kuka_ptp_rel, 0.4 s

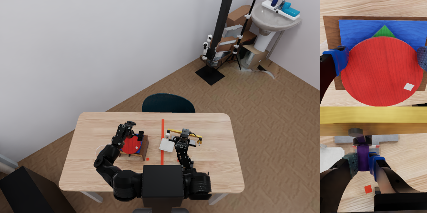R joints 14 6 -13 91 -1 -28 -57, 345 -129 134, 55 -16 -82, -26 -97 2, 16. L joints -49 -38 48 72 -56 11 72, 362 193 153, 22 -3 -98, -17 -99 0, 95. Camera -180 -2 1279, 57 1 -82, 1 -100 -1

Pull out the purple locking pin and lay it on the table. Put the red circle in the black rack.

R: PTP_REL {A1 0.01, A2 0.05, A3 -0.03, A4 0.00, A5 0.07, A6 -0.01, A7 0.00}
R: GRIP(4.9)
L: PTP_REL {A1 -0.96, A2 -3.90, A3 2.08, A4 8.46, A5 -0.10, A6 4.09, A7 1.42}
L: GRIP(54.7)
